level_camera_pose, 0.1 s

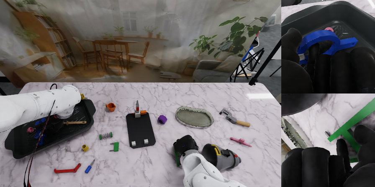R 207 692 273, 19 98 1, 2 0 -100, 25, tips -17 -131 186, -2 -167 194, -24 -135 99, -2 -129 88, 10 -129 84. L -470 626 356, -84 6 -54, -17 91 37, 23, tips -13 140 197, -1 165 187, -23 135 90, -9 132 79, 7 126 76. Camera 705, 0 73 68, 100 -1 0
R552673318519598501502500400025t500500500i500500500m500500500r500500500l500500500 L383656339416506446483591537023t500500500i500500500m500500500r500500500l500500500

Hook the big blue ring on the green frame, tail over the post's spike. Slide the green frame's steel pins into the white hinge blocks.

R550674318518598501502501400000t509491495i506513491 L382656338415505447482591538000t506507496i504491494
